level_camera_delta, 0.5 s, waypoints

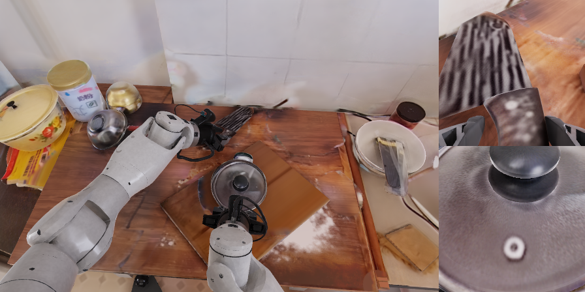R 40 709 283, 9 72 69, 99 1 -14, 54. L 13 722 553, 64 61 46, 62 -7 -78, 43. Camera 762, 0 82 58, 100 0 0

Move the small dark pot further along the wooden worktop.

R501477500500500499460 L500500500500500500457
